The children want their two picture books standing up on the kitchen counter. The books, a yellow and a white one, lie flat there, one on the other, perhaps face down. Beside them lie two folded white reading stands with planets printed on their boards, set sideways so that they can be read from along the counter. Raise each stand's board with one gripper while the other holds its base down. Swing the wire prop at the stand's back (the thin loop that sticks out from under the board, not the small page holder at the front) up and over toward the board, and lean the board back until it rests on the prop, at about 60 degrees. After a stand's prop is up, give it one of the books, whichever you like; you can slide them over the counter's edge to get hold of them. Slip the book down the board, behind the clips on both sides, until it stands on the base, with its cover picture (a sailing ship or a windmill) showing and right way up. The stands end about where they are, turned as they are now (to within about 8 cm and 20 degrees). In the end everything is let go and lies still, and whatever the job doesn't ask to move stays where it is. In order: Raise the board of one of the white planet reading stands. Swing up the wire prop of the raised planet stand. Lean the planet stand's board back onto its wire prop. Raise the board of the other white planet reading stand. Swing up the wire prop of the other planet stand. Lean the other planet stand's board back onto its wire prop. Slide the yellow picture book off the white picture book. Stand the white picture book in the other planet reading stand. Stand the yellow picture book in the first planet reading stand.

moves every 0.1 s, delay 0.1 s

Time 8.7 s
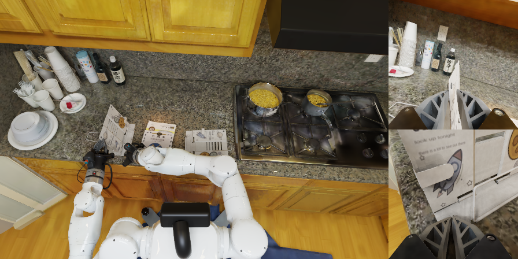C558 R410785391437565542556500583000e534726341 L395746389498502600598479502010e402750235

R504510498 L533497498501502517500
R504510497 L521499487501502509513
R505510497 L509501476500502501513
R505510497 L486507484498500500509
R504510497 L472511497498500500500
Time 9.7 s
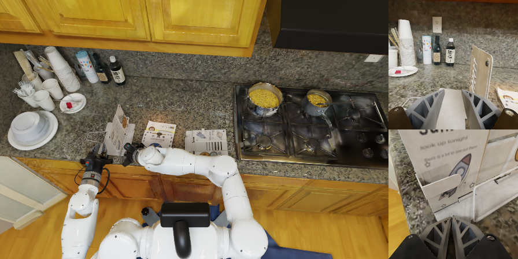C558 R410785391437565542556500583000e534726341 L390754387502513599600494499024e398743234

R504510497 L484511512493502500500
R504510497 L482517518489503499500
R505510497 L476516522489502499500
R505510497 L485510513494501500500
R504510497 L486512514493501500500
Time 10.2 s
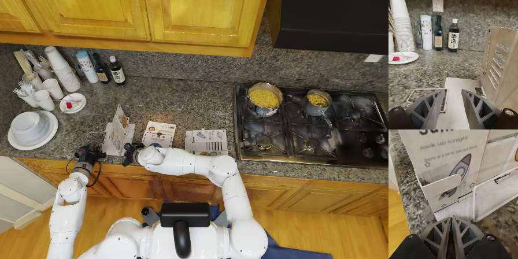C558 R410785391437565542556500583000e534726341 L381761395506528596600493496024e388738246

R504510497 L484518520488503499500
R504510497 L478517523488503500500
R505510497 L476518522487502501500
R505510497 L477521522486502501500
R504510497 L480516519488502501500
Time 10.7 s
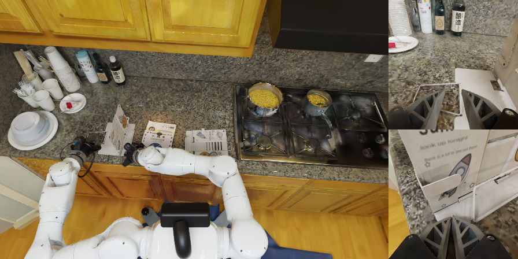C558 R410785391437565542556500583000e534726341 L372769406511547588599491493024e379726262

R504510497 L478518517486502502500
R504510497 L477518516486502502500
R505510497 L477515512488501503500
R505510497 L478518504487501504500
R504510497 L482515502488501504500
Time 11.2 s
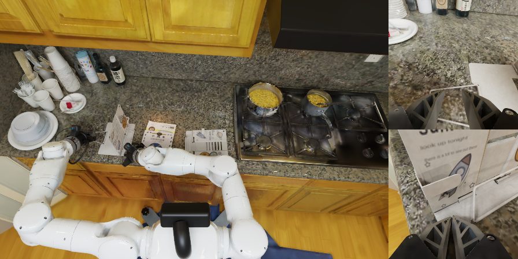C558 R410785391437565542556500583000e534726341 L364775415513565575599491490024e377701287

R504510497 L484510503491501504500
R504510497 L488508502492501503500
R505510497 L490505499493500503500
R505510497 L492503498494501503500
R504510497 L493504496494501503500
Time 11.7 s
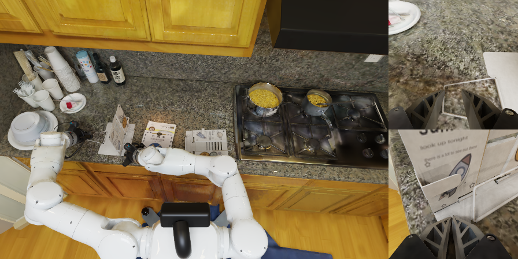C558 R410785391437565542556500583000e534726341 L358778416510576564599495489024e382694300

R504510497 L491504495493501504500
R504510497 L492504494493501504500
R505510497 L494503496495500503500
R505510497 L497503497
R504510497 L499503498
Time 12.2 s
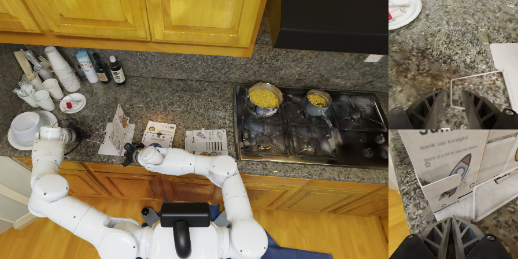C558 R410785391437565542556500583000e534726341 L355779415507583556599500488024e385692305

R504510497 L499503498
R504510497 L500503498
R505510497 L500503498
R505510497 L500502499
R504510497 L500502499
R504510497
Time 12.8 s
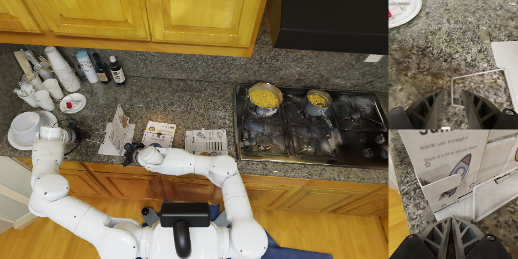C558 R410785391437565542556500583000e534726341 L355779414507583555599500489024e385693305

R504510497
R505510497
R505510497
R504510497
R504510497
R504510497 L499510502504500499500
R505510497 L497520503508501499500
R505510497 L498520499505500499500
R504510497 L501512500
R504510497 L503505503
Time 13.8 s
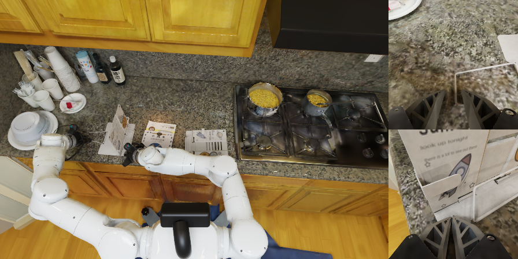C558 R410785391437565542556500583000e534726341 L353786414508579561599500488024e383696304

R504510497 L501506501
R505510497 L500504501500500500476
R505510497 L500504500499500500476
R504510497 L499504498499500501490
R504510497 L500503497
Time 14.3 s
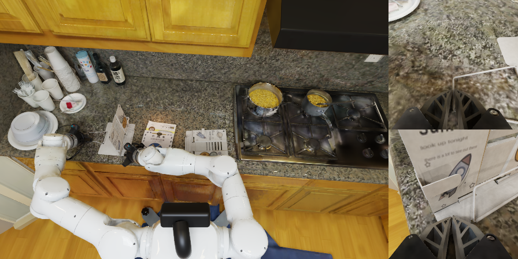C558 R410785391437565542556500583000e534726341 L354787416508578562599499488003e384697305

R504510497 L500503497
R505510497 L500503497
R505510497 L501491497
R504510497 L503479497
R505510498 L509469501
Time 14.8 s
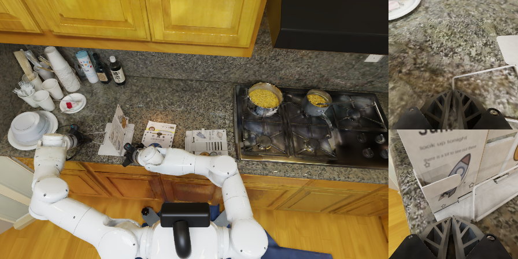C558 R410785391437565542556500583000e534726341 L353786414507580560599501488004e383696304

R505510498 L514465505
R505510498 L520467505502501494498
R505510498 L524469504501501490498
R505510498 L528472503501501484498
R505510498 L531475502500501480498
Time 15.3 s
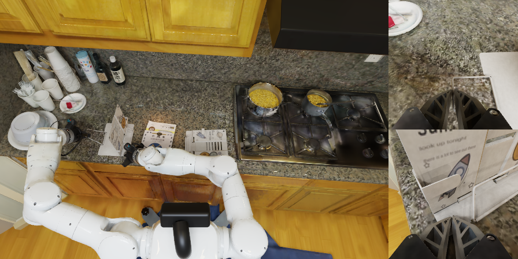C558 R410785391437565542556500583000e534726341 L358772413513579560599492489004e382692299

R505510498 L532480501499501480498
R505510498 L532484500499501481498
R505510498 L532489499499501481498
R505510498 L532493499499501481498
R505510498 L533498499499501481498
